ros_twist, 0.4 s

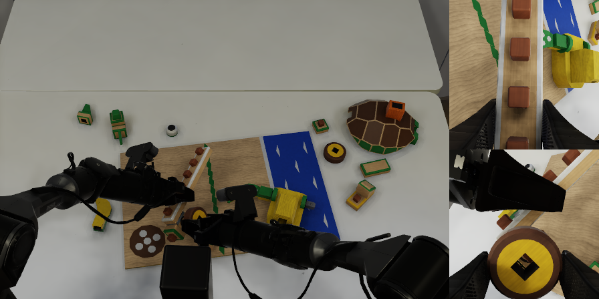R 249 45 143, 42 77 -49, 52 -64 -57, 51. L 319 85 120, 28 -67 -68, -21 -74 64, 31. Camera -239 -34 1082, 58 3 -82, 6 -100 0

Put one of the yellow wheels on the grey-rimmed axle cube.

right_twist: {linear: {x: 0.002, y: 0.012, z: -0.006}, angular: {x: 0.01, y: 0.01, z: 0.00}}
right_gripper: {position: 0.011}
left_twist: {linear: {x: 0.000, y: 0.000, z: 0.000}, angular: {x: 0.00, y: 0.00, z: 0.00}}
left_gripper: {position: 0.000}
